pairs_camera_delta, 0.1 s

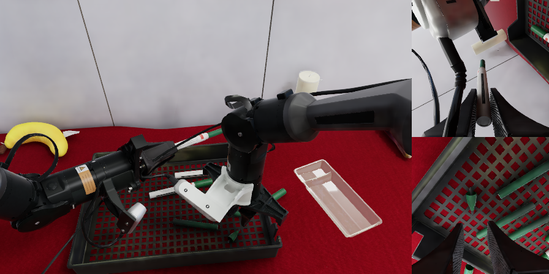R 62 145 588, 0 73 69, -75 -45 48, 23. L -66 26 556, 80 -30 52, -34 48 81, 13. Camera 570, -3 -73 -69

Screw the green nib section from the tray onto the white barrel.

R: position x=+0 y=+11 z=+5 rotation rx=-0.9 ry=+0.3 rz=-1.8 grip=+1 | L: position x=+0 y=+0 z=+0 rotation rx=+0.0 ry=-0.1 rz=-0.1 grip=-13
